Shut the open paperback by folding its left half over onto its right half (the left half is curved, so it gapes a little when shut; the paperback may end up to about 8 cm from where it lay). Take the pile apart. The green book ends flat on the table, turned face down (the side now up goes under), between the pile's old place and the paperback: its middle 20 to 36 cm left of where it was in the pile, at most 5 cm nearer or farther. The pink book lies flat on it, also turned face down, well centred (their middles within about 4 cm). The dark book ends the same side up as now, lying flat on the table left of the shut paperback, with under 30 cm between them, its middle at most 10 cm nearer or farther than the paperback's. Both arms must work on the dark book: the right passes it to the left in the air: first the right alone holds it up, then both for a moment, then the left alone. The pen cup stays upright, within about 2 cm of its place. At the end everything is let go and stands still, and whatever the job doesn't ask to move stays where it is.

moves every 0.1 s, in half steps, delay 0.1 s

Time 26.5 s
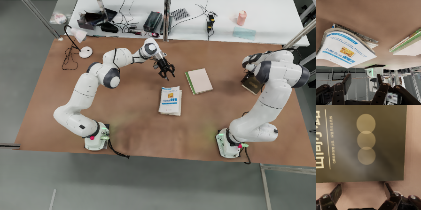C570 R703804427500600500431500428087e653661353 L529768408552549430582493556056e418692373

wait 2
R513500486500502500500
R524500471
R538498455
R542500446
R543500443
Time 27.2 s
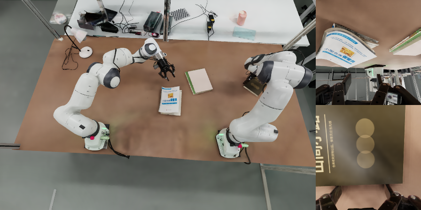C570 R709803420500600500430500428087e655659351 L529768407552549430583493556056e418692373

R542502445
R542500446
R542500445
R542500445
R542502445
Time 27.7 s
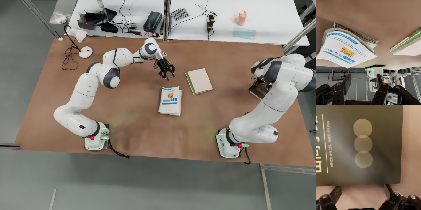C570 R720803405500600500430500429087e660656346 L529768407552549430583493556056e418692373

R542502446
R542502445
R539500443500488500500
R537500442500480500500
R540500446500478500500
